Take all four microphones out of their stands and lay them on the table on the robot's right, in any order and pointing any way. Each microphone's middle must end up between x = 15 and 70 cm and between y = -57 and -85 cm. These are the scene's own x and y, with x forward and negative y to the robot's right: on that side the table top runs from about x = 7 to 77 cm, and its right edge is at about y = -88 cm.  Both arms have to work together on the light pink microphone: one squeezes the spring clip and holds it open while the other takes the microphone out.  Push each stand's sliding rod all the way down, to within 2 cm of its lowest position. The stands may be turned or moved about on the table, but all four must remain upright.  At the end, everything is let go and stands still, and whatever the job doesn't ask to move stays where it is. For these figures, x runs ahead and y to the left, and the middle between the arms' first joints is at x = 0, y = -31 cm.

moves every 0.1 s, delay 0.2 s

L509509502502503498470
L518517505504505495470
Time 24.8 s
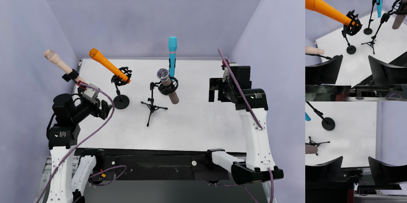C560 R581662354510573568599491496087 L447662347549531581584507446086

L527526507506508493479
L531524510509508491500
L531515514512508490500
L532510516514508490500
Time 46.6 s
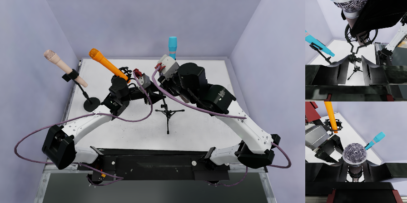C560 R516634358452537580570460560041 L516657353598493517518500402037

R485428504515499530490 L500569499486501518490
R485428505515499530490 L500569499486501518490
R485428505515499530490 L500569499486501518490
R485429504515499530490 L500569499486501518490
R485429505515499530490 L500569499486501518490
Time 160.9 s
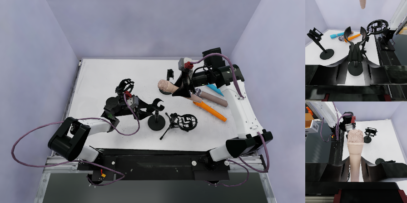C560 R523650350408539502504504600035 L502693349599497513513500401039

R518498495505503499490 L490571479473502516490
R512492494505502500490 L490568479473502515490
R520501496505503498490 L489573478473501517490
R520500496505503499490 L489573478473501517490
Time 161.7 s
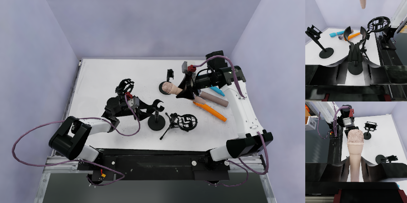C560 R528655351409542504506504600035 L502695349599499513513500401039

R511491495505502500490 L489568478473502515490
R521502497505504497490 L490562480476501514490
R530513498505505495490 L491556482478501512490
R539523500504506493490 L492550484480501511490
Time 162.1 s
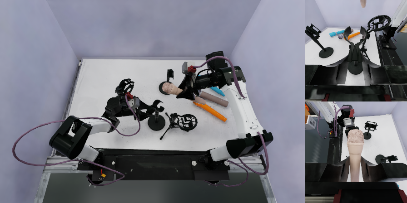C560 R528655351410543504506503600035 L502696349599500513513500401039

R534518499504505493490 L492549485481501511490
R533518498505504493490 L492549485481501511490
R533520497506504492490 L492550485481501511490
R537527497504505491490 L492549485481501511490
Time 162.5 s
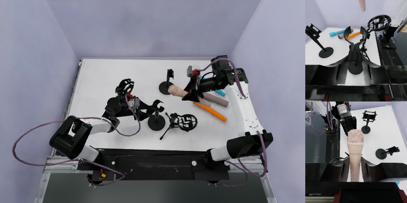C560 R537663352412547508511504599035 L502696349599500513513500401039

R533520497505504492490 L492549484481501511490
R531519497506503492490 L492549485481501511490
R532521496506503492490 L492549485481501511490
R536527495504504491490 L492549485481501511490
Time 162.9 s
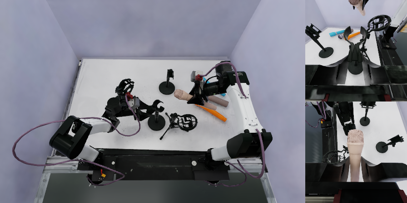C560 R545672353416553510515504599035 L502696349599500513513500401039

R531520496505503492490 L492549485481501511490
R529520496505502491490 L492549485481501511490
R529522496506501491490 L492549485481501511490
R533529496505502490490 L492550484481501511490
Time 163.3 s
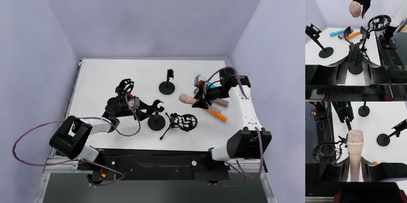C560 R552682353420558512518504598035 L502696349599500513513500401039

R530522497505502491490 L492549484481501511490
R529522497506501491490 L492549485481501511490
R528524496506500490490 L492550485481501511490
R531532494505500490490 L492549485481501511490
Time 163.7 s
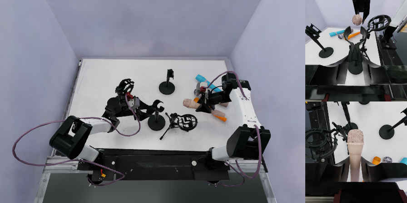C560 R559691352424563513520504598035 L502696349599500513513500401039

R526523495505500491490 L492549485481501511490
R525523496505499491490 L492549485481501511490
R525526496505498490490 L492549485481501511490
R527534493503498490490 L492549485481501511490
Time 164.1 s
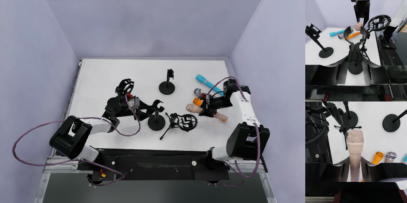C560 R565701350428568513520503598035 L502696349599500513513500401039

R524526494503499491490 L492549484481501511490
R524528495503499491490 L492550484481501511490
R525530495503499491490 L492549485481501511490
R527537493502499491490 L492549485481501511490
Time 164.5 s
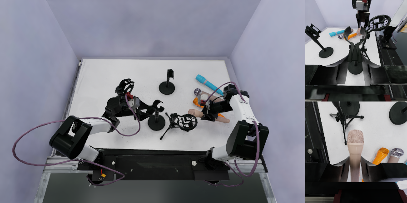C560 R570711348433573512517500598035 L502696349599500513513500401039

R523528495502499492490 L492549485481501511490
R520528497503498493490 L492549484481501511490
R518526499504498493490 L492549485481501511490
R517528498502499494490 L492549485481501511490
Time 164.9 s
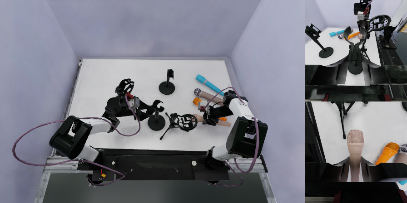C560 R574722346437577510516500599035 L502696349599500513513500401039

R516525498502500494490 L492549485481501511490
R515517500503500495490 L492549485481501511490
R513513501503500496490 L492549485481501511490
R511510501502501497490 L492549485481501511490
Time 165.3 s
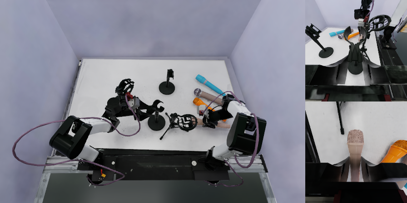C560 R576731345439579510514499599035 L502696349599500513513500401039

R509510500 L492549484481501511490
R509508498 L492549485481501511490
R508507498 L492549485481501511490
R508507498 L492549485481501511490
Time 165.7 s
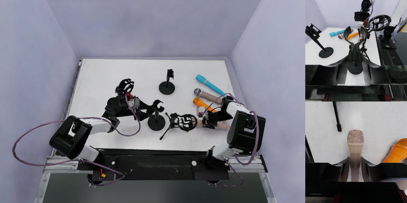C560 R577735345440579511514497599035 L502696349599500513513500401039

R508507497 L492549485481501511490
R508505497 L492549485481501511490
R508504497 L492549485481501511490
R508503496 L492549485481501511490
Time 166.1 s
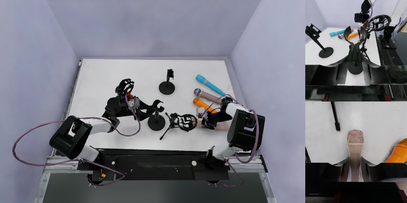C560 R577737346440579511514497599035 L502696349599500513513500401039

R508503496 L492549485481501511490
R508503496 L492549484481501511490
R508503496 L492550485481501511490
R508503496 L492549485481501511490
R508503496 L492549485481501511490
R508503496 L492549484481501511490
R508500496 L492540484484501509490
R508498496 L492532483487501507490
R508498496499501498526 L494520487492500505490
R508498497500501498526 L497508492497501502490
R508489497500501498525 L498509493496501502540
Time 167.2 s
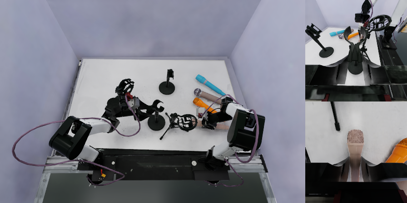C560 R577737346440579511514497599035 L502696349599500514514500401039

R508479496 L498510494496502502540
R508464496 L498510493496502502540
R508450498 L498508493497502501510
R509453500 L499507493498502501506
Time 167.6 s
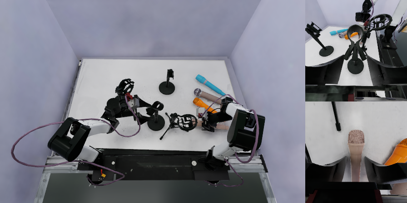C560 R577736345440579510514498599059 L501697349599501515515499401076

R507453496 L499506493
R506453490497501499500 L499506493
R506459491497501499500 L498506494
R506458492 L490504492
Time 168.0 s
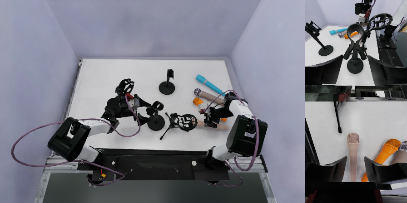C560 R578725347440579513514495599059 L501697348599502515515498401084

R505462490 L482501491
R505470490 L475499490
R506477491 L472498491
R506484491 L476502490498504500500
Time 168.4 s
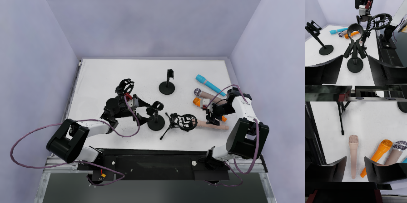C560 R578716347440579512514496599059 L499696348599502516516498401084

R506487492 L481506488496505501500
R507487494 L488509487496505501500
R507487495501501497500 L489506487496505501500
R507487496501501497500 L490505488496505500500
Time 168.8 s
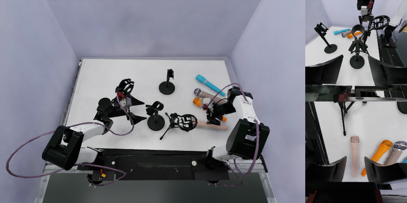C560 R578714346440579510514498599059 L492694349598501517517500402084

R507487496502501497500 L488505490496504501500
R508487497502501497500 L488506490496504501500
R508487497502501498500 L488506490496504501500
R508488496502501498500 L490507490496504500500
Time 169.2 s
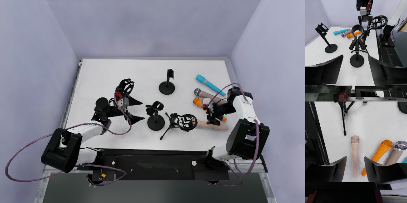C560 R578714346440579510514499599059 L490693348599500516516500401084

R508488497502501498500 L493509490495503500500
R507488497502501498500 L496509490495503501500
R507487497502501498500 L497507491496503500500
R507488496 L498506492497503500500
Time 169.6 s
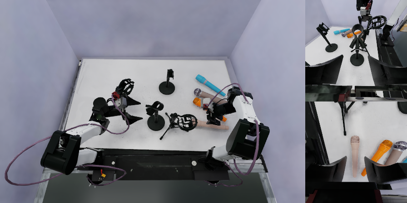C560 R578714346440579510514498599059 L487693348599500516516500401084

R507488496 L498507492496503500500
R507488497 L498507492497503500500
R507487497502501498500 L498507492497503500500
R507487497502501498500 L498507492497503500500
R507487497502501498500 L498507492497503500500
R507488497 L498507492497503500500
R507488497501501498500 L498506494497502500500
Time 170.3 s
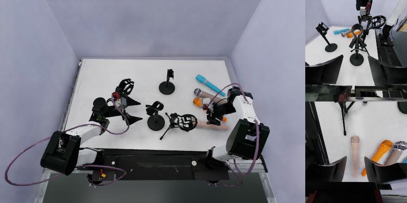C560 R578714346440579510514498599059 L487693348599500516516500401084

R506489497 L498503497
R505491497 L499502499
R505492497
R505492497
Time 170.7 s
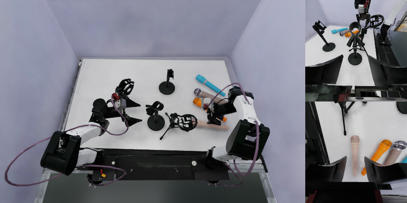C560 R578713346440579510514498599059 L487694346599501514514498401084

R506492498
R505493498
R504494499
R504495498
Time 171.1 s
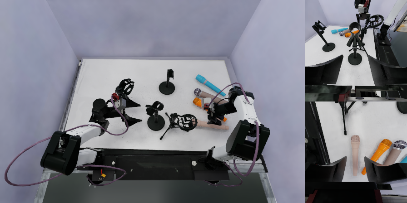C560 R578712345440579510515498599060 L487694346599501513514498401084

R504495499
R504495499
R503495499
R503495499
R503495499
R503495499
R503495499
R503495499
R503497499
R502499499
